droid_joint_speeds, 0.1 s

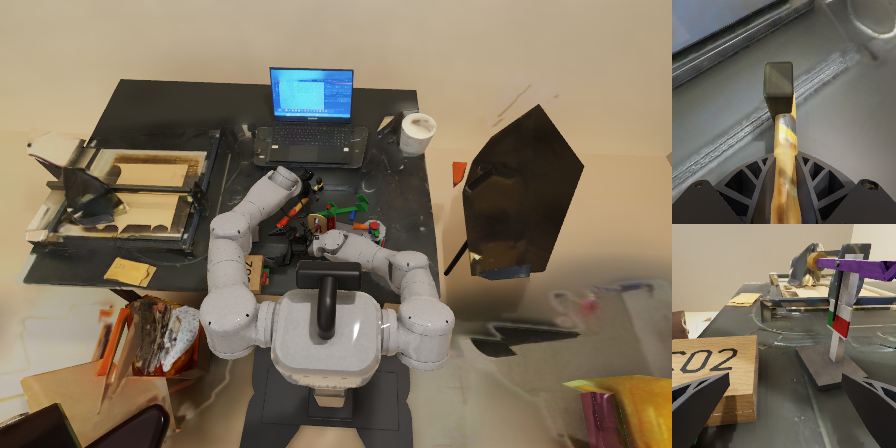R joints -42 -82 -3 -55 50 -16 26, 391 239 62, 7 97 -24, 100 -7 0, 89. L joints 21 -71 3 -39 -69 31 -17, 652 105 47, 46 -34 -82, -61 -80 -1, 17. Camera -198 -22 1261, 50 2 -86, 5 -100 1

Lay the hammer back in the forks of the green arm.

[0.00, 0.00, 0.00, 0.00, 0.00, 0.00, 0.00, 0.00, -0.32, 0.54, -0.10, -0.95, -0.08, 0.34, 0.08, 1.00]
